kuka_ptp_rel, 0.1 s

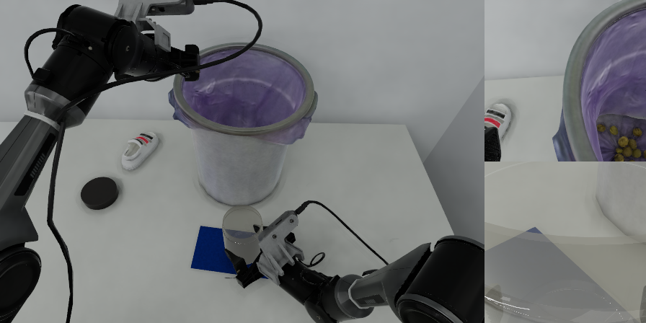R joints 44 111 -30 3 -53 -1, 303 -1 38, 67 62 -41, 68 -74 0, 80. L joints -24 104 -118 10 60 -19, 481 140 343, 72 -12 -68, -8 -99 9, 93. Camera -8 16 690, 63 -1 -77, 0 -100 2

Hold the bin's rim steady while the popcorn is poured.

R: PTP_REL {A1 0.31, A2 0.17, A3 -0.03, A4 0.69, A5 -0.25, A6 -0.47}
R: GRIP(39.2)
L: GRIP(93.8)
